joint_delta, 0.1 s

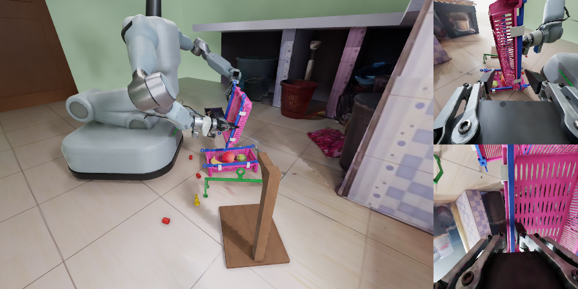R joints -27 33 -76 113 -133 -39 -56, 414 -127 298, 93 29 -21, -25 95 19, 15. L joints -1 -26 65 -86 -60 -11 60, 404 116 360, -6 -92 -39, -99 0 14, 65. Camera 328 -1060 712, -2 87 -49, 100 3 0

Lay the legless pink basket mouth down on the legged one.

R414504590446439475530485 L509483502496499504482501
